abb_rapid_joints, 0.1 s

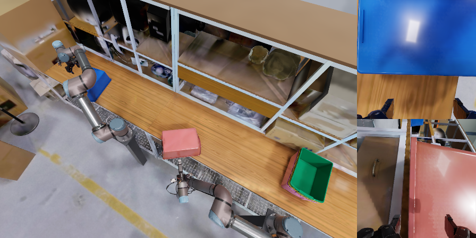R joints 183 -1 46 -234 -145 83, 45 137 21, 80 59 9, -7 -5 100, 68. L joints 152 -44 45 -90 -90 -38, 260 1463 193, 0 0 -100, -98 -19 0, 88. Camera -303 -58 1479, 41 25 -88, 51 -86 0
T_ROB_R: MoveAbsJ [182.8,-1.1,46.0,-234.3,-145.3,82.6], vmax, fine, tool0;
T_ROB_R: g_MoveTo 68.4;
T_ROB_L: MoveAbsJ [151.7,-44.5,45.2,-90.3,-90.1,-38.4], vmax, fine, tool0;
T_ROB_L: g_MoveTo 87.6;

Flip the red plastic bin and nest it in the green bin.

T_ROB_R: MoveAbsJ [181.7,-1.7,47.4,-234.7,-144.3,83.0], vmax, fine, tool0;
T_ROB_R: g_MoveTo 69.0;
